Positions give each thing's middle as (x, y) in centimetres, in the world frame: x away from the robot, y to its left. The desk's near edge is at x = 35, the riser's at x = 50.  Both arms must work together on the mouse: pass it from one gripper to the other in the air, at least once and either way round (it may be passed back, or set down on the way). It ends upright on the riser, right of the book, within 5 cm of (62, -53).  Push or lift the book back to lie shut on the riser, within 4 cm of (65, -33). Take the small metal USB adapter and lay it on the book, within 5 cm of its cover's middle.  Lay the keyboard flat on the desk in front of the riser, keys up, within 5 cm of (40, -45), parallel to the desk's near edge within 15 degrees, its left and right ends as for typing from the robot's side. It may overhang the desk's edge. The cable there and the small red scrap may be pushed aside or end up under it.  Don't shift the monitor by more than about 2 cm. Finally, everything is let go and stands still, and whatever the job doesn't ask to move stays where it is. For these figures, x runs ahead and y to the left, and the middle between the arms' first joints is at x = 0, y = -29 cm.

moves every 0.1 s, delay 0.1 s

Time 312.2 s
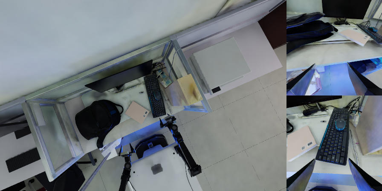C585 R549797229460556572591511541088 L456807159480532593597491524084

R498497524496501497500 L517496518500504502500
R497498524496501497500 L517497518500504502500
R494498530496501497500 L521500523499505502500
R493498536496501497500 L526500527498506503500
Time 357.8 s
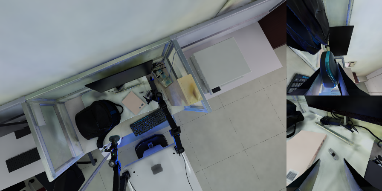C585 R504808284420542542546500589062 L430781179491502600500400502036

R501500502
hold
hold
hold
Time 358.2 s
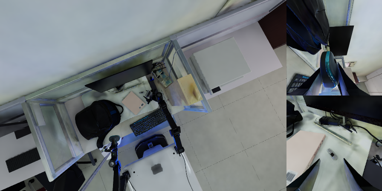C585 R505808284421543543547499588062 L430781179491502600500400502036

R496503502
R492507504
R485512506
R481514507
R485513504
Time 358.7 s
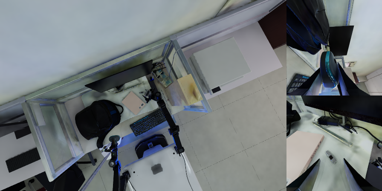C585 R501810287420542544548498588062 L430781179491502600500400502036

R490512503
R492509504
R493509503
R493509501
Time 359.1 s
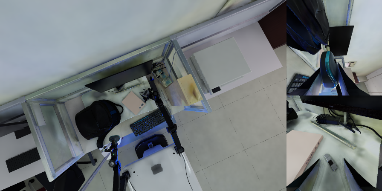C585 R497815289421542544548499588062 L430781179491502600500400502036

R496505500
R498505499
R498506500
R498508500
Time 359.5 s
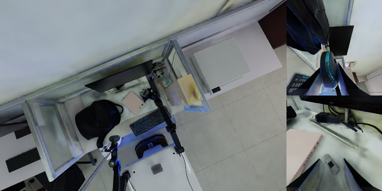C585 R496817289421542543548499588062 L430781179491502600500400502036

R498509500
R498504500
R498503499
R498503499
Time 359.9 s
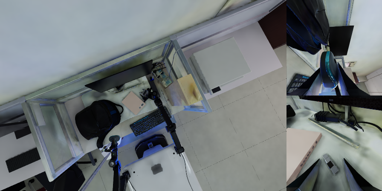C585 R496818290420542544548499588062 L430781179491502600500400502036

R499503499
R499503498
R499503498
R499503498
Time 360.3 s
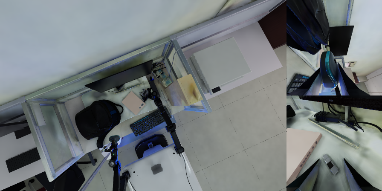C585 R495818290420542544548499588062 L430781179491502600500400502036

R499503498
R499503498
R500503498
R500503499
R500503499
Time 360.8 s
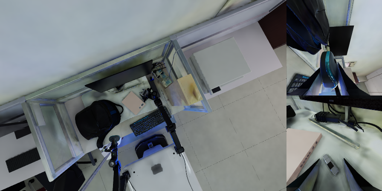C585 R495818290420542544548499588062 L430781179491502600500400502036

R500503499
R500503499
R500502499
R500502499499500500460
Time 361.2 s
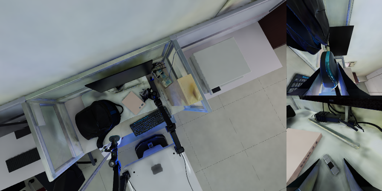C585 R495818290420542544548499588062 L430781179491502600500400502036

R500502500499500500460
R502502502499500500460
R503502502499501500471
R502502501499500500485
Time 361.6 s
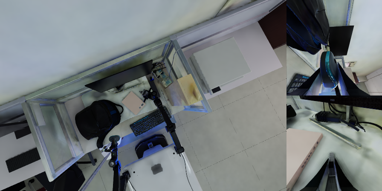C585 R495818289420542543547499588013 L430781179491502600500400502036

R502501501500500500488
R502501501500500500488
R502501501500501500488
hold
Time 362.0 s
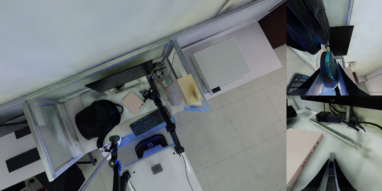C585 R495818289420542542546499589013 L430781179491502600500400502036

hold
hold
hold
R502494500
R503487499
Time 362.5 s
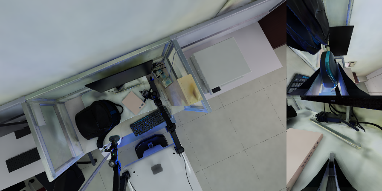C585 R495818289420542543547499588013 L430781179491502600500400502036

R504475497
R504462496
R498454491503499502490
R491447486505499504490
